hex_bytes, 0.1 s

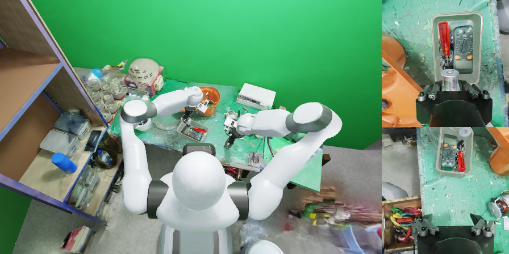R 198 1175 623, -19 95 23, 39 -14 91, 89. L -41 1201 785, -16 98 12, -48 3 -88, 39. Camera 1310, -1 85 52, 100 1 0

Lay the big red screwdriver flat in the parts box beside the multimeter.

8008008008008008000008227F97F58017E07FEFFF
